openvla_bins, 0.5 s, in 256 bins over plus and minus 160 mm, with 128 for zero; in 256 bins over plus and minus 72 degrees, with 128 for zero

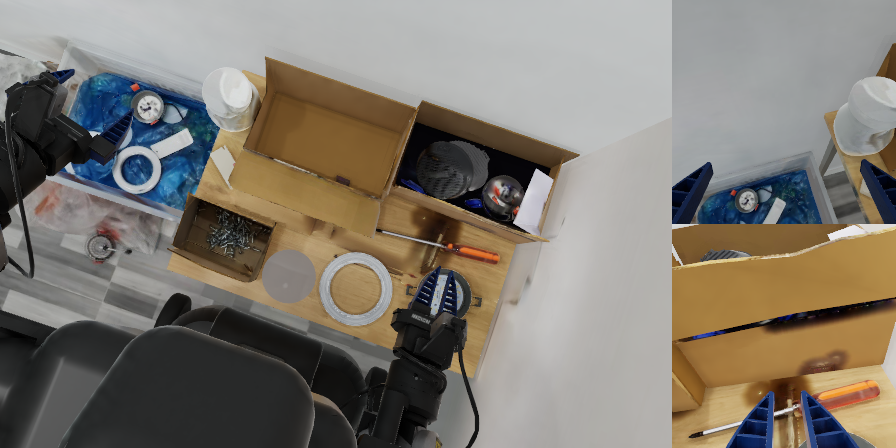R 176 88 1078, 31 -85 43, 91 40 14, 18. L -350 -186 954, 44 -64 63, 83 55 -3, 102. Camera 1199, 1 -7 -100

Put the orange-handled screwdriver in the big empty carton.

152 107 155 124 101 158 44 128 128 128 128 128 128 255
